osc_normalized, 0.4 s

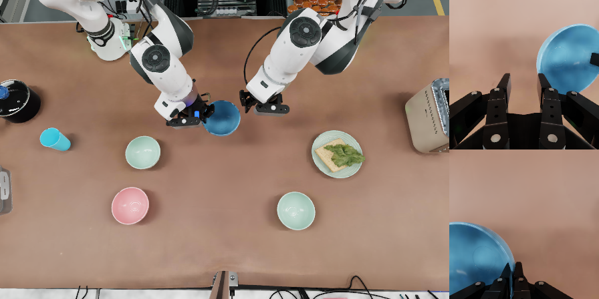R 456 -62 190, 0 22 -98, 1 -98 -22, 6. L 451 107 261, 1 -23 -97, 1 -97 23, 36. Camera 854 31 1052, -32 -2 -95, -1 100 -2

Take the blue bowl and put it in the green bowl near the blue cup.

[0.091, -0.335, -0.002, 0.000, 0.000, 0.000, 0.99, -0.006, 0.288, 0.091, 0.000, 0.000, 0.000, 0.21]
